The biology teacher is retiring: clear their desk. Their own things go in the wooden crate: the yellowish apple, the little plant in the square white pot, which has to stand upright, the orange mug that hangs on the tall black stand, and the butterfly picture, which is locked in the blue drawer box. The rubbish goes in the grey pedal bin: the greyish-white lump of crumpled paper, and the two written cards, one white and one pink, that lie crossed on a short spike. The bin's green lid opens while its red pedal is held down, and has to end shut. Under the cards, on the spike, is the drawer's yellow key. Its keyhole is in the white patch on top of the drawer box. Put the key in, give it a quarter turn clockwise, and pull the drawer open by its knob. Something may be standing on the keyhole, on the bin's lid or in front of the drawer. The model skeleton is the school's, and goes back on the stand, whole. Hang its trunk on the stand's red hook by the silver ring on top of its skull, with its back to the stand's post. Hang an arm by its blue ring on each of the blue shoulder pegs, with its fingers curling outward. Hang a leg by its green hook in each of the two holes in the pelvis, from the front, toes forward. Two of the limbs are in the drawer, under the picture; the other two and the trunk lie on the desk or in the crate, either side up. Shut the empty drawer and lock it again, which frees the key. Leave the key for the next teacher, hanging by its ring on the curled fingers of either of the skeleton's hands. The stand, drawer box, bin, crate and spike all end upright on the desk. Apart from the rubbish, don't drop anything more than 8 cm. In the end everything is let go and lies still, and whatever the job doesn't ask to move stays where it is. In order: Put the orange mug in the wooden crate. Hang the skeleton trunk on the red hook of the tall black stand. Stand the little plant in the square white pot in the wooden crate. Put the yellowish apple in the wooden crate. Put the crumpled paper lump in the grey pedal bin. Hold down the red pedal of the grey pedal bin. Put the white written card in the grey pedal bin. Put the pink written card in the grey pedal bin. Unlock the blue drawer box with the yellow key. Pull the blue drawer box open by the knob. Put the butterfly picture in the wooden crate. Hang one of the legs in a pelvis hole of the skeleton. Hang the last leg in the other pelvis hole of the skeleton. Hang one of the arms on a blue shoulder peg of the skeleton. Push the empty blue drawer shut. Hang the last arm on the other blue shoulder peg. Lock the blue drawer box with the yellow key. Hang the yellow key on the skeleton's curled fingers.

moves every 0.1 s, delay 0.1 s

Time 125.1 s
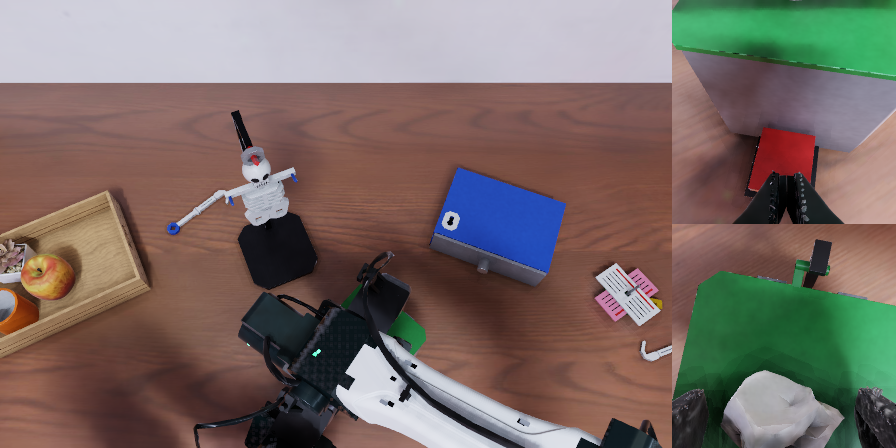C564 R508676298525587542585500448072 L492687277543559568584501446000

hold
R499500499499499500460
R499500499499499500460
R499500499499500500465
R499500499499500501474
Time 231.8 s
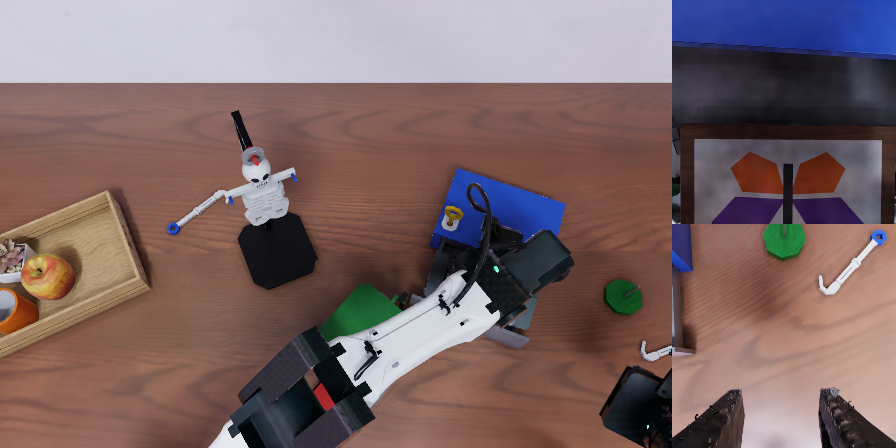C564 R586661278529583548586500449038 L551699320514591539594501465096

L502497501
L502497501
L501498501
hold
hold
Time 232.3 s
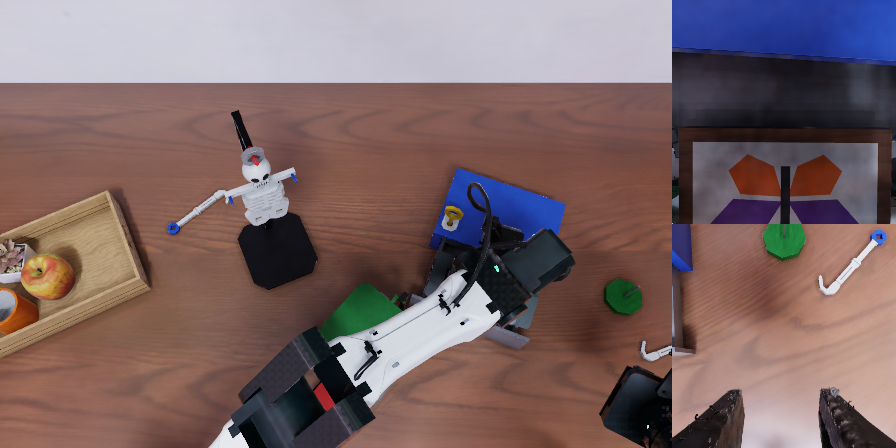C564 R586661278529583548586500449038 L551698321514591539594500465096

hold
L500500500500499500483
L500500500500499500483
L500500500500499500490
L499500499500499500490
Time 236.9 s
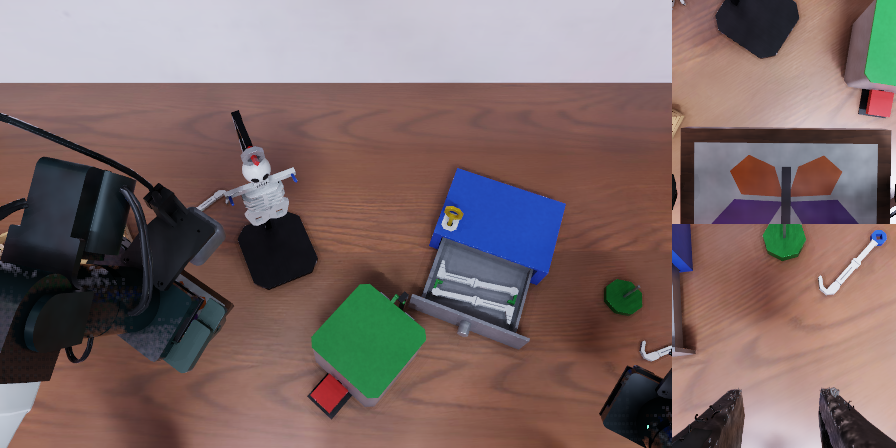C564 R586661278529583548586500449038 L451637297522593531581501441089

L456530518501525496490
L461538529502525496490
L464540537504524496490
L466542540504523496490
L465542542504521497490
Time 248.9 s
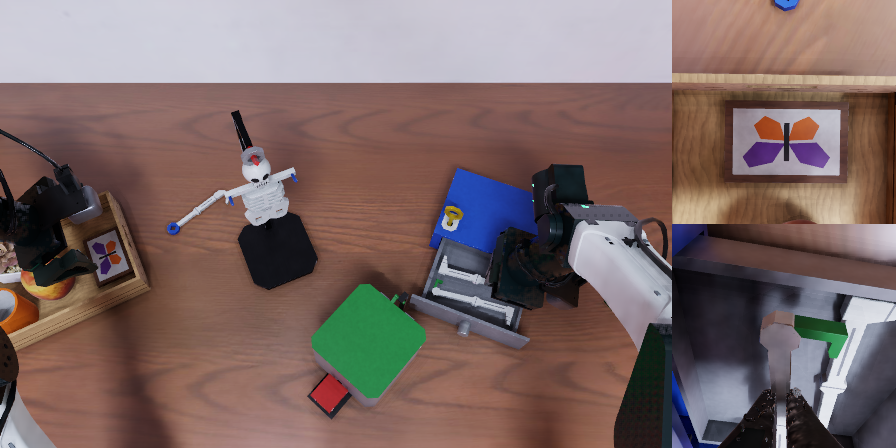C564 R556692321475596511473504404007 L402685337538591518545499411096

R500482500
R501483506504500500494
R501482509506500499494
R501482509506500499494
R501482509506500499494
R501482509506500499494
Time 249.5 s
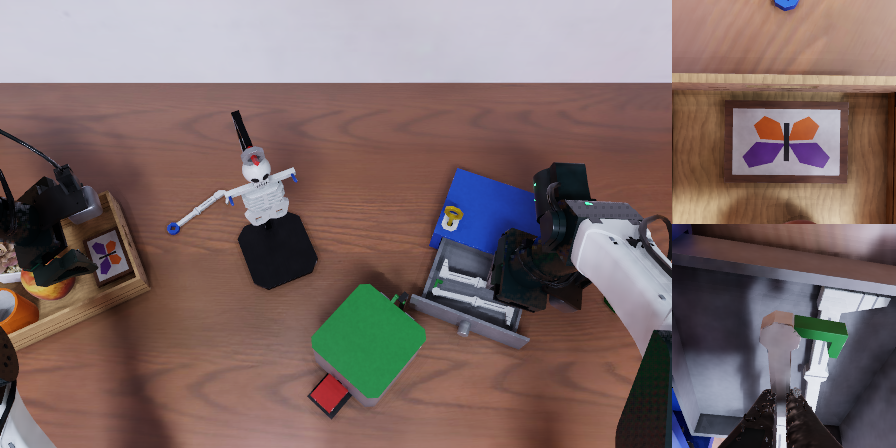C564 R556692320475596509473502404007 L402685337538591518545499411096

R501484509505500500494
R501489506504500500494
R501495503
hold
hold
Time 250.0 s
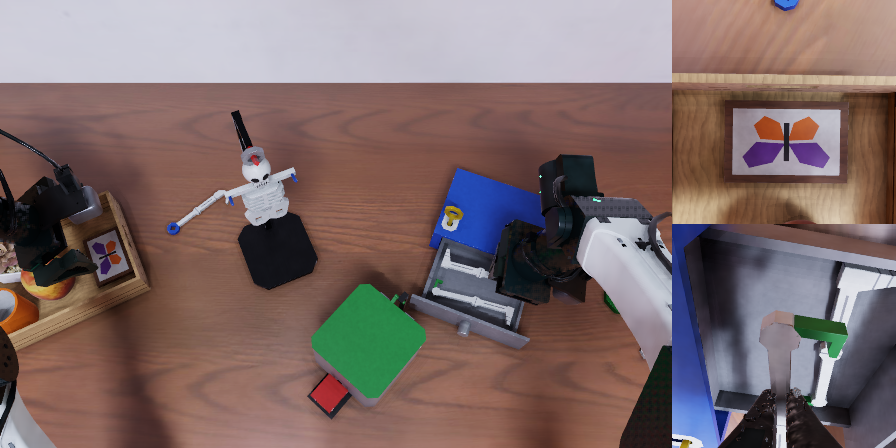C564 R556688322475596513473506404007 L402685337538591518545499411096

hold
R484488504502499500494
R467476508504497500494
R451466508505495501494
R445463505504494501494
R447467500504490502494
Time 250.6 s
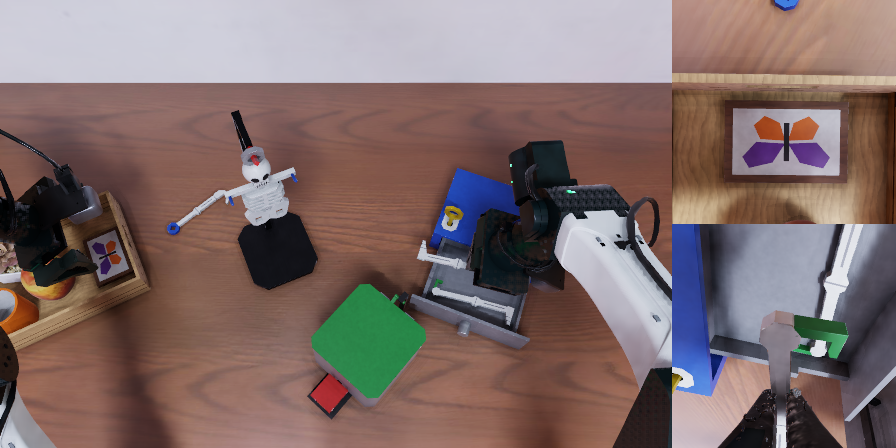C564 R539677324472595515483510402007 L402685337538591518545499411096

R449472499505485503494
R458479499509477504494
R463484500512470504494
R468490501516463505494
R469492502519457506494
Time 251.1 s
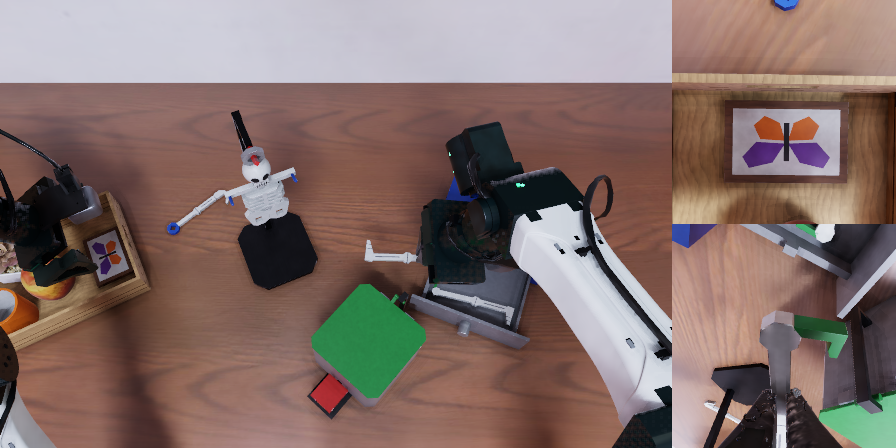C564 R523670324463591517513523404007 L402685337538591518545499411096

R470494500521454506494
R471496497523452505494
R471499496524452505494
R471502493524453505494
R471504492525453505494
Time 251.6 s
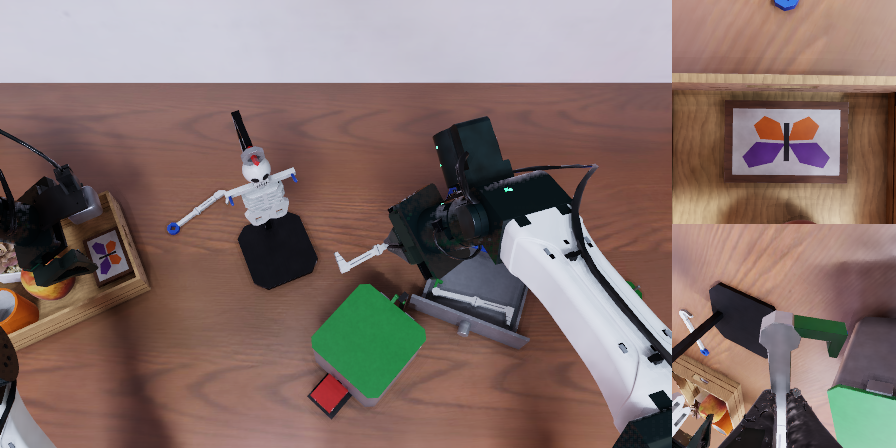C564 R513665327446582520556552436007 L402685337538591518545499411096

R471506491525453505494
R471507490526454505494
R471510490527455505494
R471513490527456505494
R471516491528457505494
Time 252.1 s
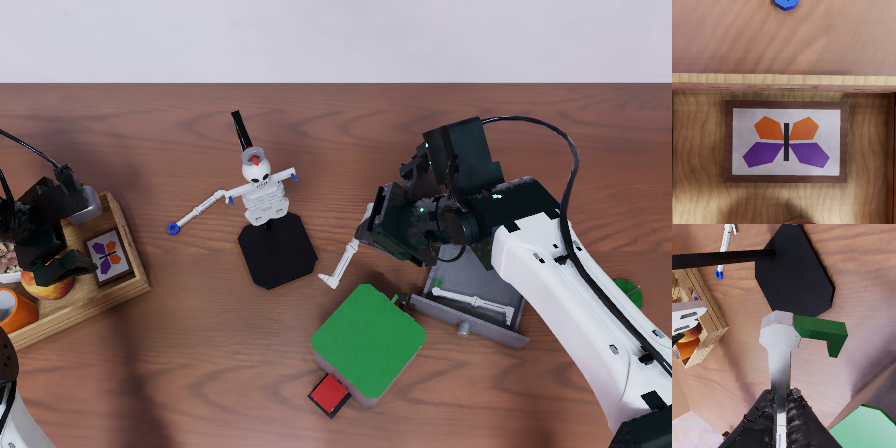C564 R503661327433571519571570491007 L402685337538591518545499411096

R471517492529458506494
R471516491530458507494
R472518490530459508494
R473517490531460508494
R475518490532462510494
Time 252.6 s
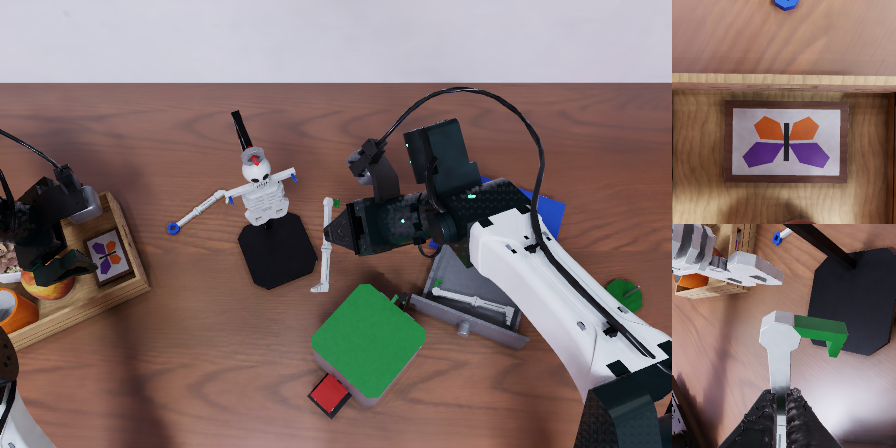C564 R492662327419559509553564556007 L402685337538591518545499411096

R477519492534463511494
R482522494535465513494
R485527495536467514494
R487528495538468516494
R490530494538468517494
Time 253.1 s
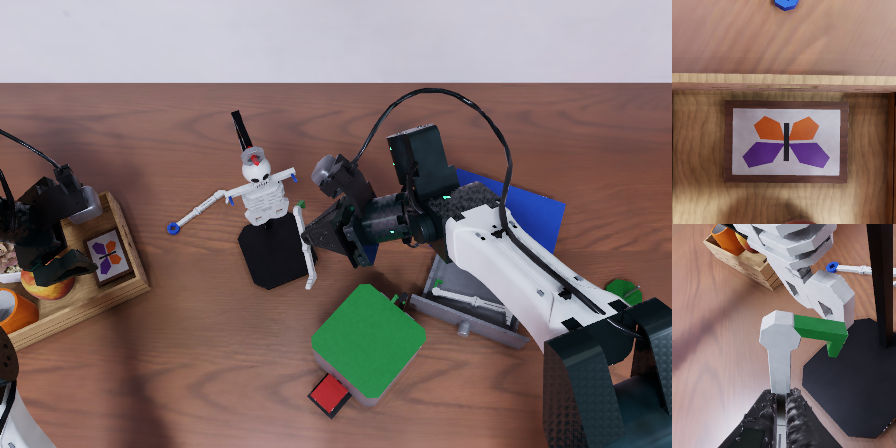C564 R485666329410543500514528595007 L402685337538591518545499411096

R492533493535470516494
R492531495533472515494
R492519503529477514494
R492510507525482513494
R493507508517488510494
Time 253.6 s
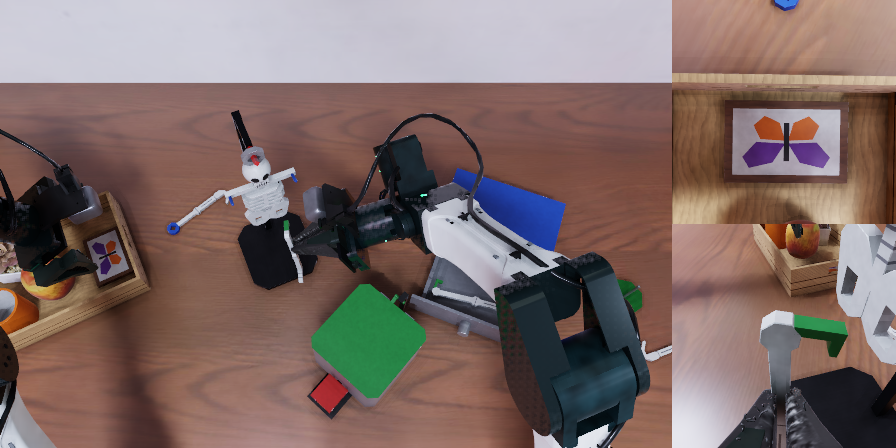C564 R481673330406533487483492598007 L402685337538591518545499411096

R495509506508492507494
R497511502502495504494
R499512500499496503494
R500513498498497502494
R501513498497498502494
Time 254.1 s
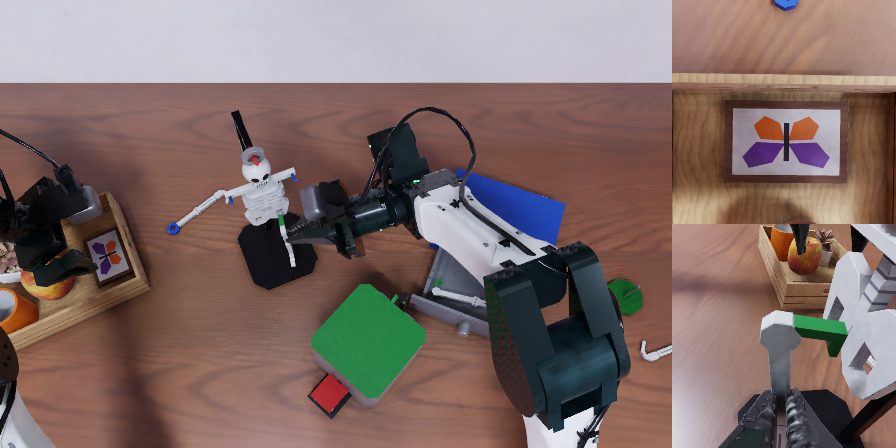C564 R480672332406531485480484597007 L402685337538591518545499411096

R501513498497499502494
R501514498496499502494
R501513497496499501494
R501511497496499500494
R501506498
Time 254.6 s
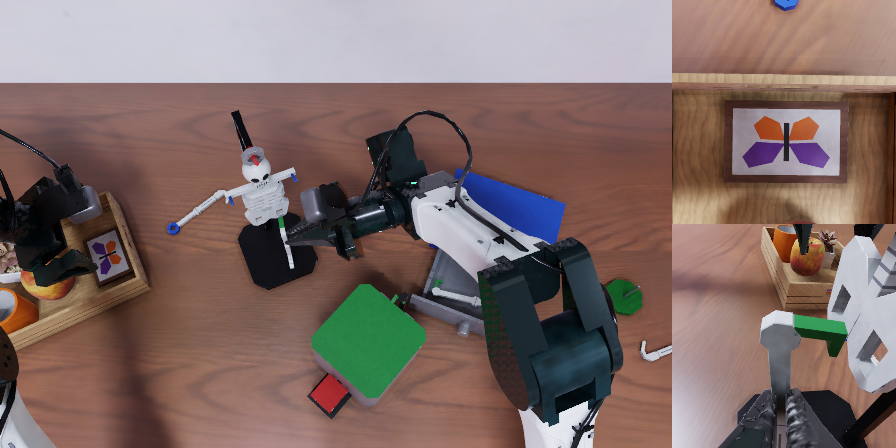C564 R480675331406529483479486597007 L402685337538591518545499411096

R501502499
hold
hold
R501500505
R500499510
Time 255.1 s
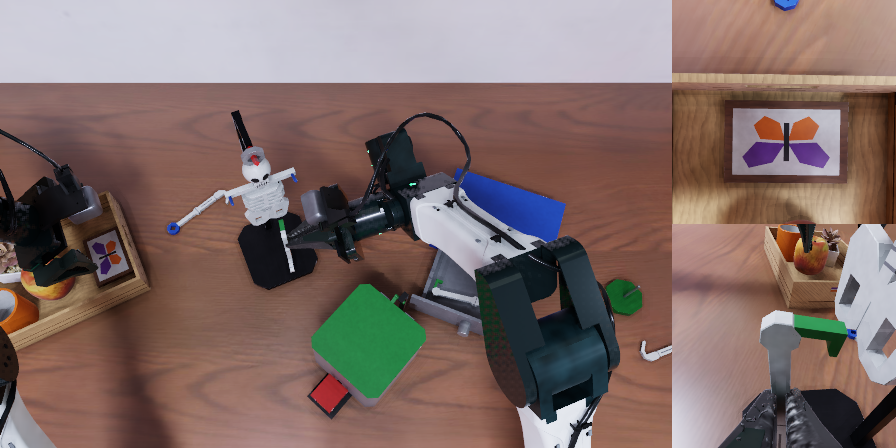C564 R480676331406529482478489597007 L402685337538591518545499411096

R500498513
R500495512503501501494
R500494509503501501494
R500494507
R499495507
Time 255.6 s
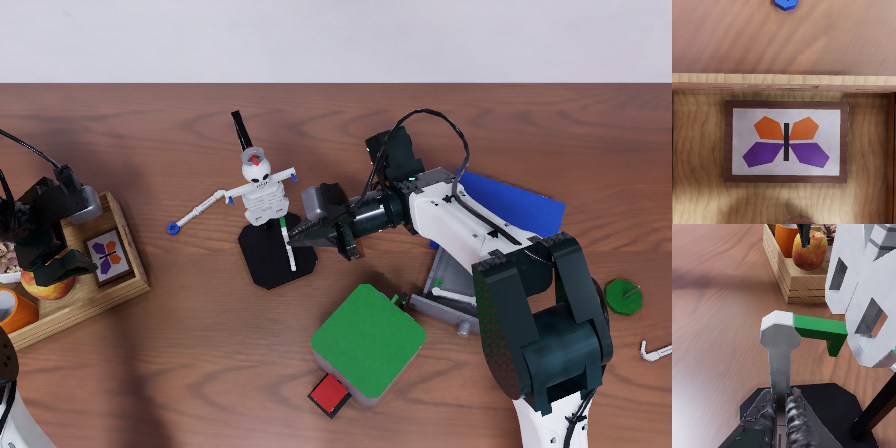C564 R480676333406529482478489597007 L402685337538591518545499411096

R499495507
R499494507
R500496505
R500498503
hold
hold
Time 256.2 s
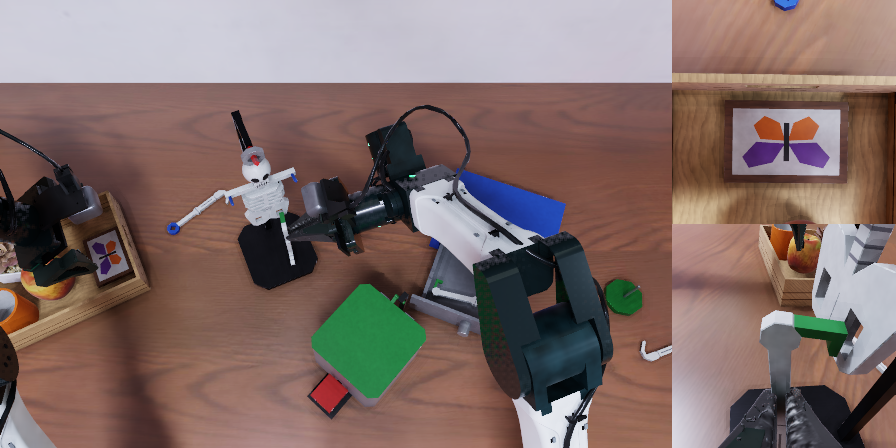C564 R480675334406529483479486597007 L402685337538591518545499411096

hold
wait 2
R496499493500499499494
R493498486
R492499485
R493499483498499498494
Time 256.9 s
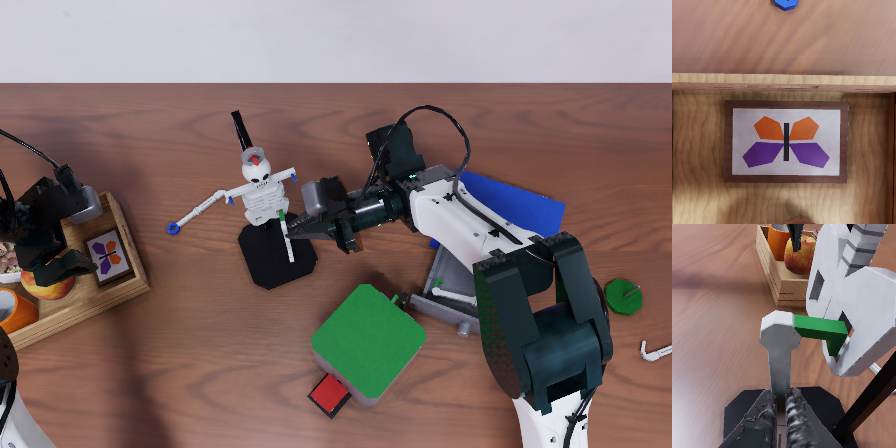C564 R479676334405528484479485597007 L402685337538591518545499411096

R496495489
R500493495
R502493500501500499494
R502491505503501500494
R501492506504500501494
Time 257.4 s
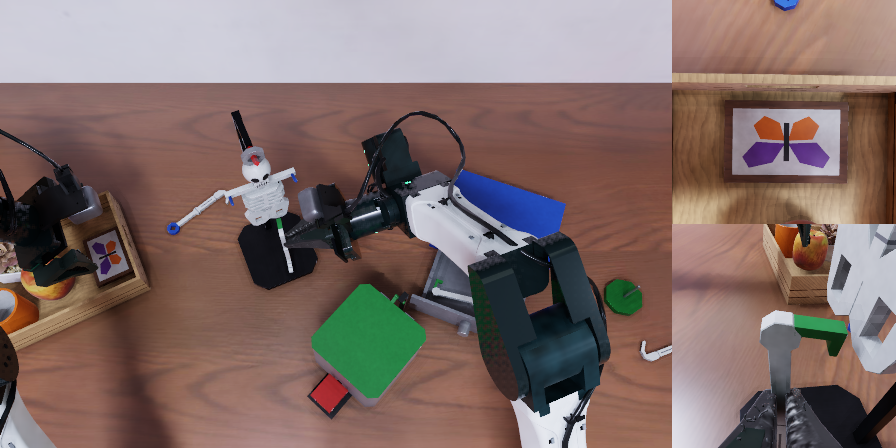C564 R479677333406529482478490597007 L402685337538591518545499411096

R503495505
R503496503
hold
hold
hold
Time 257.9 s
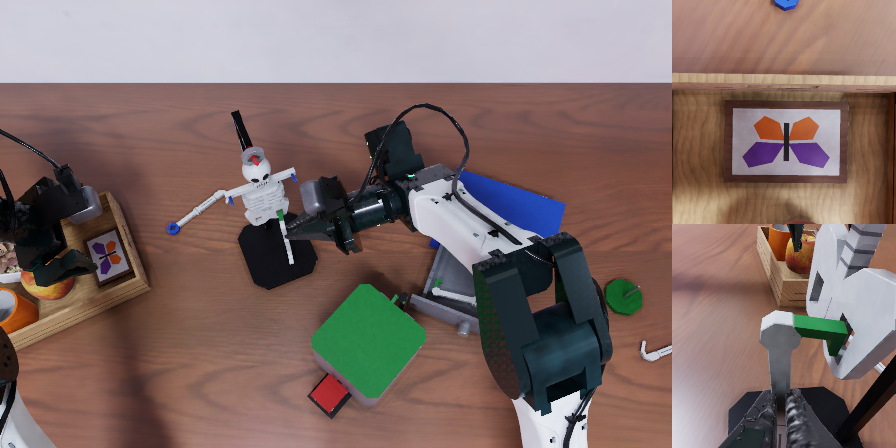C564 R479675334406529483479487597007 L402685337538591518545499411096

hold
hold
hold
hold
R499500501
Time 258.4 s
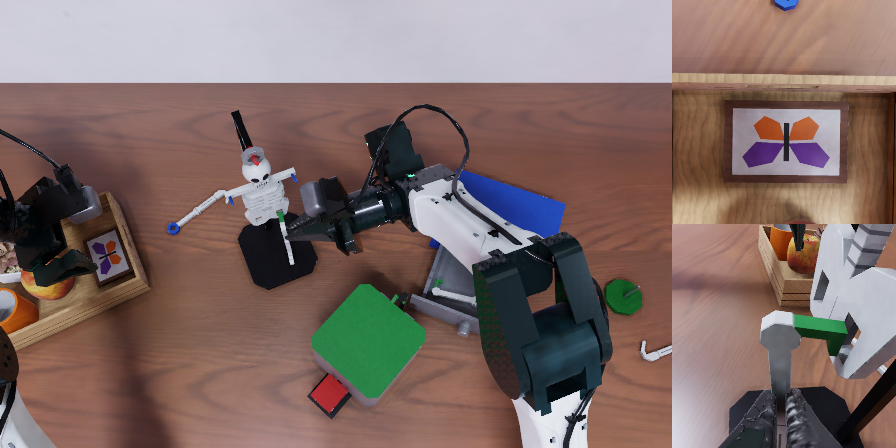C564 R479675334406529483478487597007 L402685337538591518545499411096

hold
R498500502
R498500502
R497500502
R497500502
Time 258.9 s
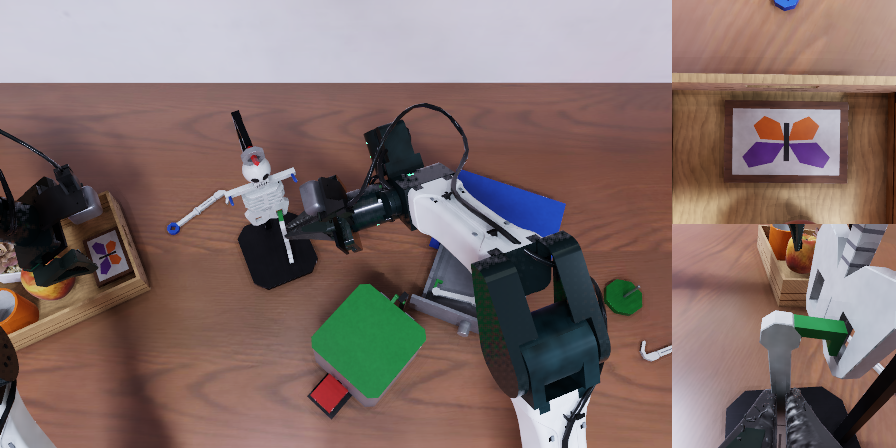C564 R479675335406529483478486597007 L402685337538591518545499411096

R497500503
R497500503
R497500504
R497500504
R498500504
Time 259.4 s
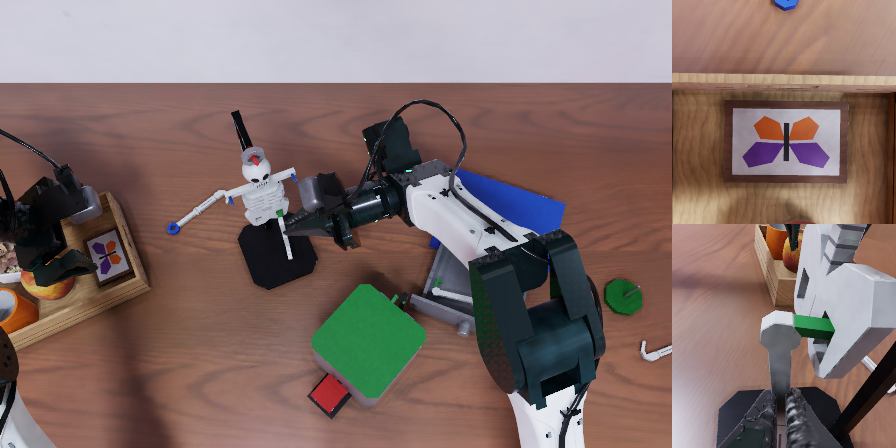C564 R479675337406529483478486597007 L402685337538591518545499411096

R498501504499501499494
R499502503
R499503503
R499505503
R499506502
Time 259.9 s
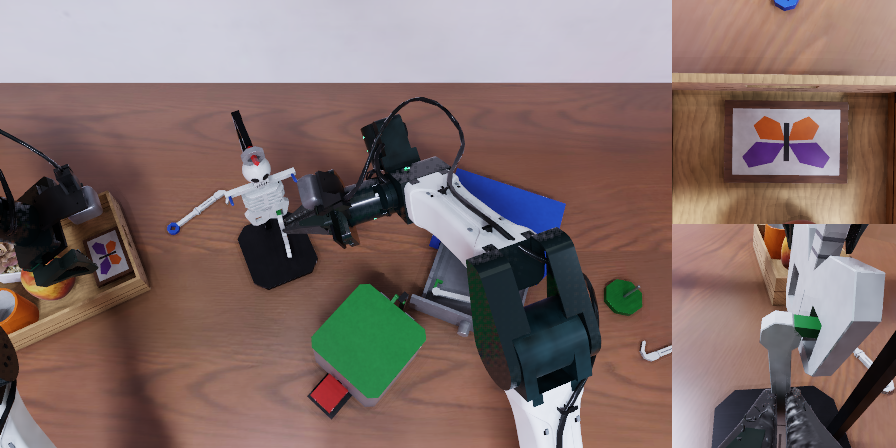C564 R478676337406529483478487597007 L402685337538591518545499411096

R499505502
R499504501
R500504501
R500504501
R500504501
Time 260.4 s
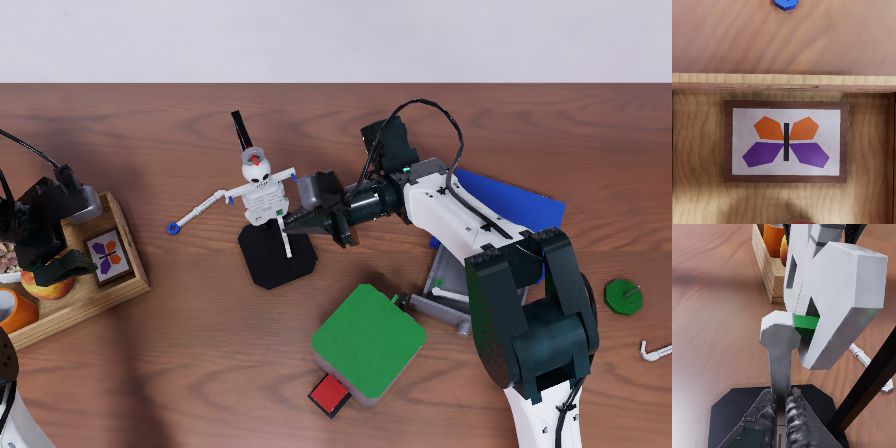C564 R478677338406529483478486597007 L402685337538591518545499411096

R500503501
R500502501
R500502501
R500502501
R500502500
hold
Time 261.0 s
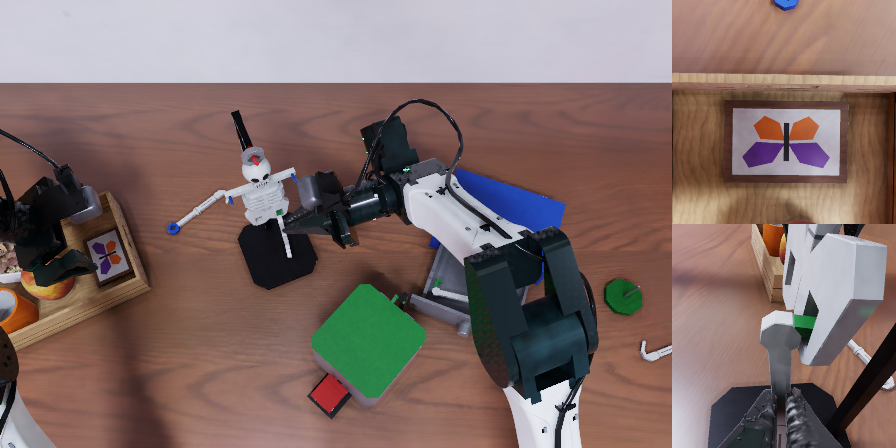C564 R478677338406529484479487597007 L402685337538591518545499411096

hold
hold
hold
R500501499500500500524
R500501499500500500524
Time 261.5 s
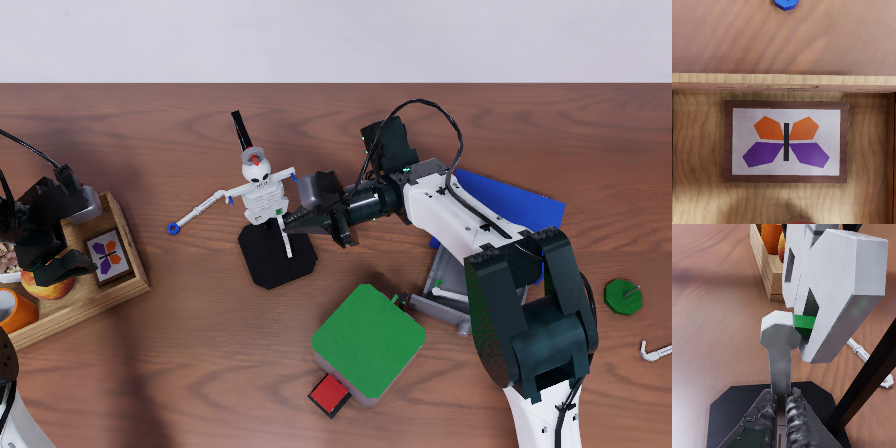C564 R478677338406529484479486597013 L402685337538591518545499411096

R500501498500500500516
R500501498
R500502498
hold
R507494503501500500500
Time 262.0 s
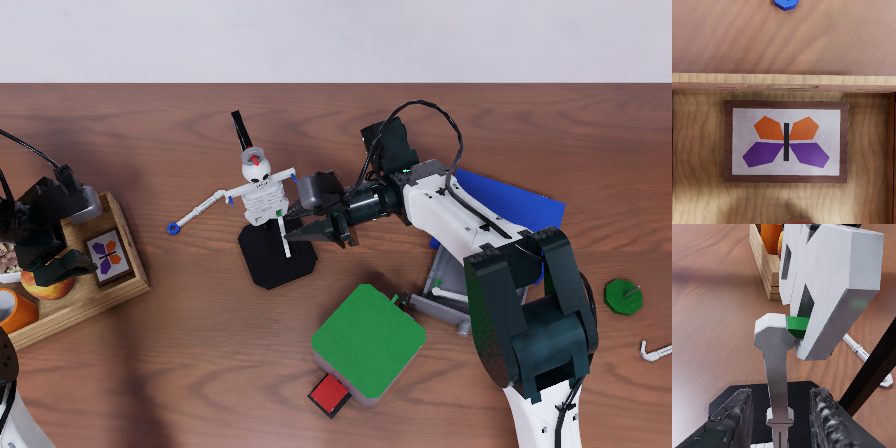C564 R478678338406529484479487597029 L402685337538591518545499411096

R514487509502501501500
R526482510504501500500
R534476511507502500500
R543482503508503493500
R549486495508504486500
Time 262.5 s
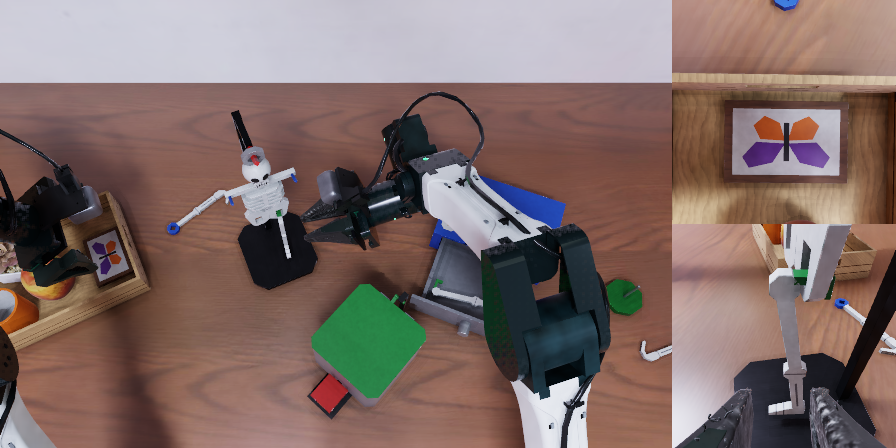C564 R490679337407534484483501599029 L402685337538591518545499411096

R556487489510507475500
R562489483510509466500
R567496480507511458500
R571503479504513453500
R575510478501514450500
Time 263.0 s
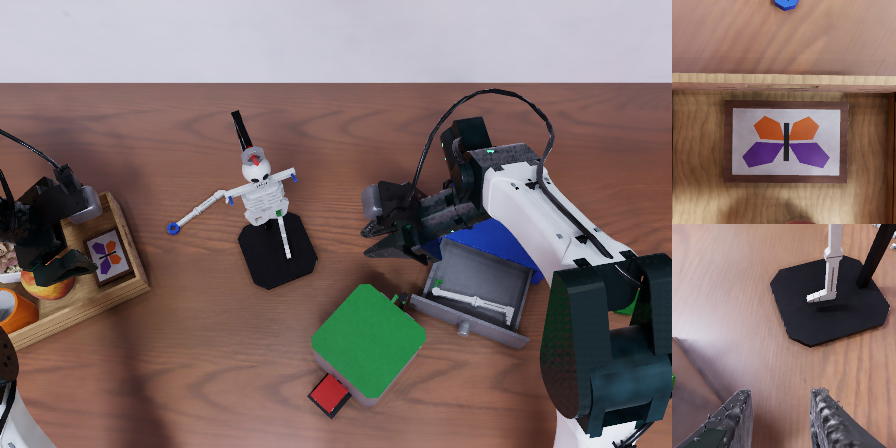C564 R513678329428569495496504600029 L402685337538591518545499411096

R579513477499516449500
R582514477498517448500
R585514477497518448500
R578512482498517453500
R571511486499515458500
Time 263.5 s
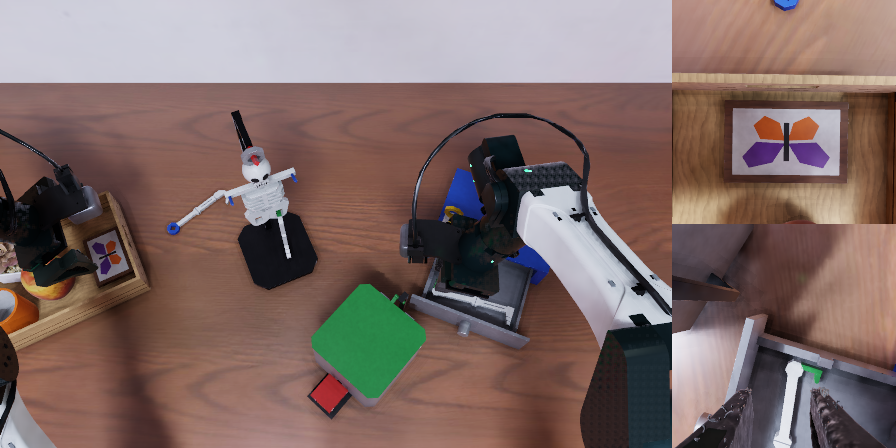C564 R541686318481598497519507598029 L402685337538591518545499411096

R554507493501511468500
R539503498503508476500
R524497501504505485500
R515495502504503491500
R509493503504501495500
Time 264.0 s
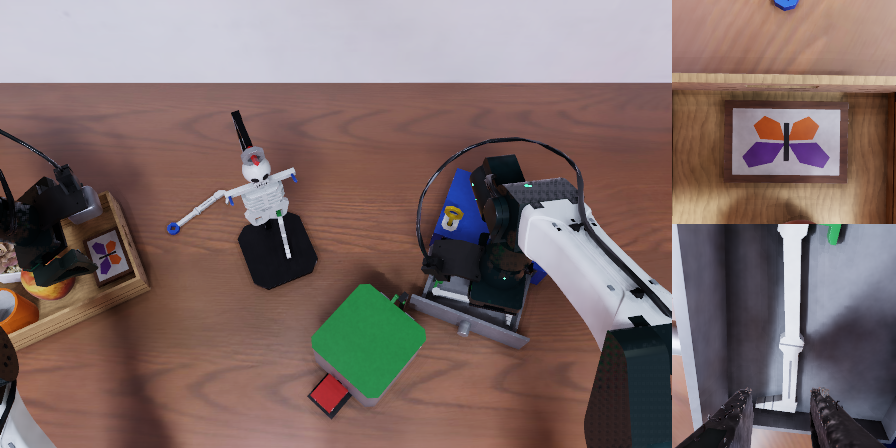C564 R553690314508600494530503595029 L402685337538591518545499411096

R506492503504500497500
R504491503503500498500
R504491503503500499500
R503491503503500499500
R502493502
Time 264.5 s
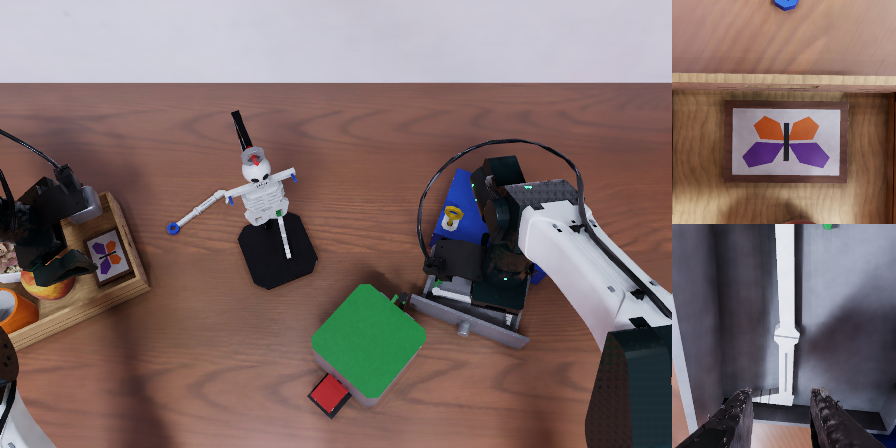C564 R554689315510599496530501595029 L402685337538591518545499411096

R501496501
hold
hold
hold
R501511497498500500500
R501522493496501500500
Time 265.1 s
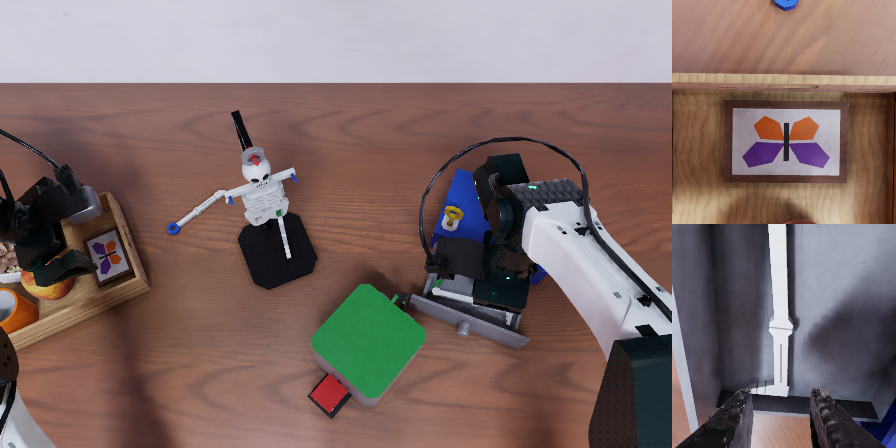C564 R555689315510599498530499595029 L402685337538591518545499411096

R501529492496501500500
R501531492495501500500
R501531494495502500500
R501530494496502500500
R500525495496501500500
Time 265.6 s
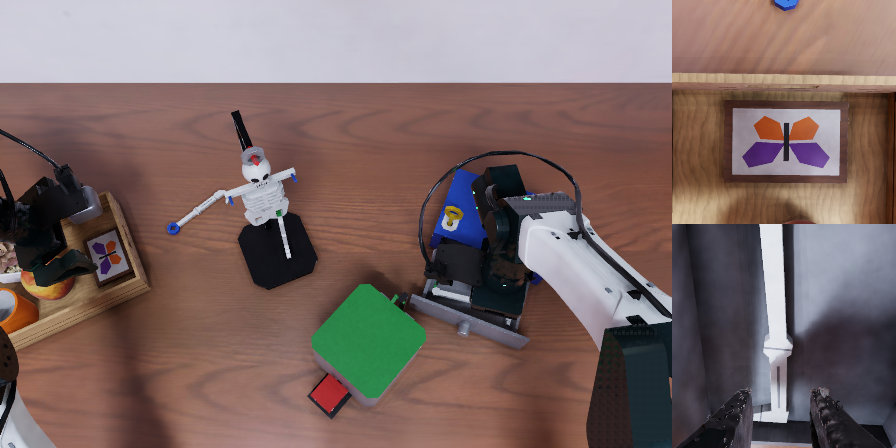C564 R555696315510599499531498595029 L402685337538591518545499411096

R500521494496500500500
R500514496497501501500
R500508496498501501500
R499507496
R499508496
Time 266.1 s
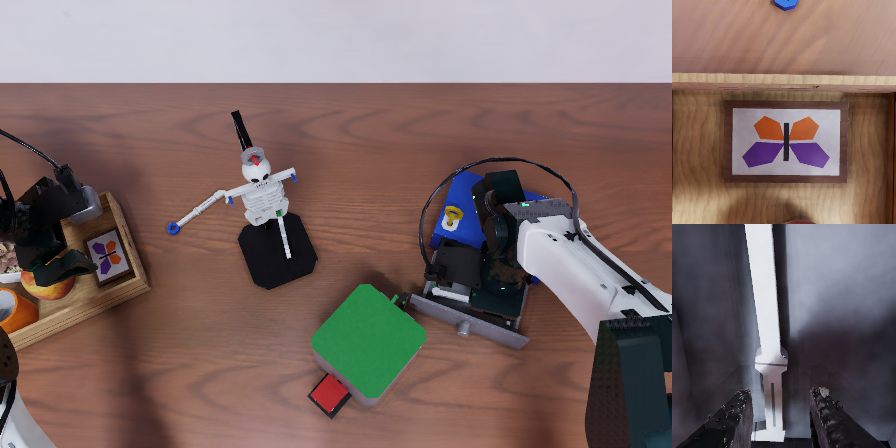C564 R556697316510599500532497595029 L402685337538591518545499411096

R499508496
R499508496
R499507496
R499508496
R499507496
R499506497
R499505497
R499504498
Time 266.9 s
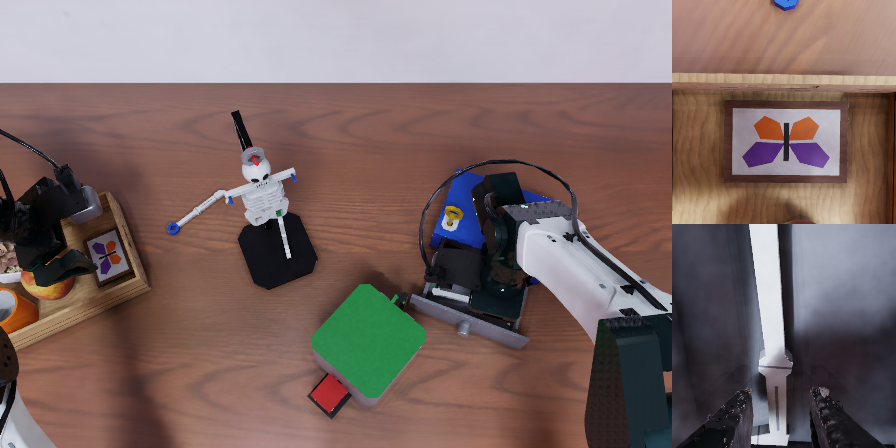C564 R556699315510599499532498595029 L402685337538591518545499411096

R499503499
hold
hold
hold
hold
R499500500500500500471
